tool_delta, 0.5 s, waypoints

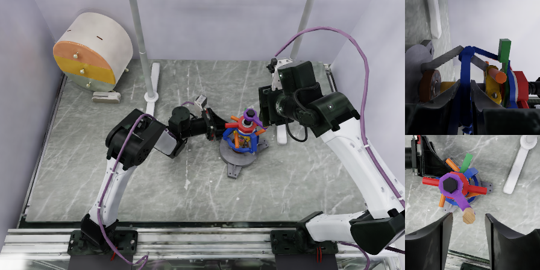R 210 667 465, -19 72 66, 96 0 28, 44. L 133 855 531, 96 1 27, 0 -100 1, 12. Camera 954, 3 86 51, 100 -4 0

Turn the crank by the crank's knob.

R491500510500501500501 L500500500500500500488
